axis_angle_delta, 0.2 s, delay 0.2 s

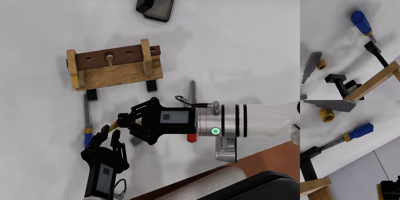R 279 51 165, 43 89 -18, -78 46 42, 6. L 269 82 139, 78 -46 -43, 63 61 49, 18. Camera 163 46 923, 17 -7 -98, -41 -91 0

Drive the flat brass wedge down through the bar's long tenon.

right position: 0.0 0.0 0.0; gripper: 0.0
left position: -1.5 1.1 1.1; rotation: -0.05 -0.42 0.91 0.1; gripper: 1.8
